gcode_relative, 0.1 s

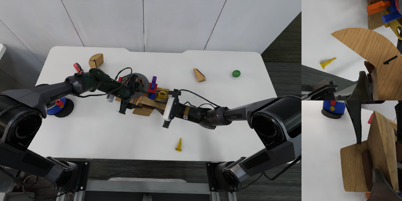R 266 -32 161, 41 84 -37, 90 -30 32, 23. L 285 34 174, 4 -67 -74, 89 -31 33, 60. Camera -12 3 765, 44 -2 -90, 0 -100 2

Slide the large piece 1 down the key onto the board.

T1 G91 G1 X0.0 Y0.0 Z0.0 A0.0 B0.0 C0.0 S0.0
T2 G91 G1 X-0.1 Y0.4 Z0.5 A0.2 B-0.3 C0.0 S19.8
